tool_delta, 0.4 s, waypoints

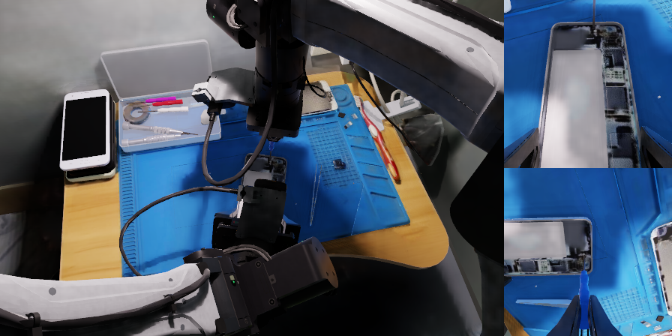R 44 452 281, 2 100 -2, 16 2 99, 8. L 23 532 173, 11 65 75, 99 0 -14, 72. Camera 548, 2 90 44, 100 -3 0

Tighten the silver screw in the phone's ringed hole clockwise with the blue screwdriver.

R499501504500500500492 L501500500500500500496
